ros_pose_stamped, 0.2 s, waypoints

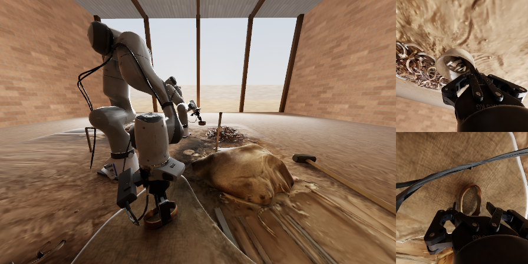R 401 -561 43, -1 0 -100, -79 62 0, 87. L 104 762 117, 44 9 -89, -51 84 -17, 9. Camera 628 -797 426, -33 90 -27, 94 35 0
right_pose: {position: {x: 0.4013, y: -0.5609, z: 0.0434}, orientation: {x: 0.437, y: -0.899, z: -0.001, w: 0.002}}
right_gripper: {position: 0.0872}
left_pose: {position: {x: 0.1040, y: 0.7616, z: 0.1169}, orientation: {x: -0.281, y: 0.931, z: -0.021, w: 0.231}}
left_gripper: {position: 0.0094}

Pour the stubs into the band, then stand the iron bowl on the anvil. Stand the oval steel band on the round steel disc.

right_pose: {position: {x: 0.4022, y: -0.5609, z: 0.0370}, orientation: {x: 0.437, y: -0.900, z: -0.001, w: 0.002}}
right_gripper: {position: 0.0871}
left_pose: {position: {x: 0.1039, y: 0.7616, z: 0.1168}, orientation: {x: -0.281, y: 0.931, z: -0.020, w: 0.231}}
left_gripper: {position: 0.0000}
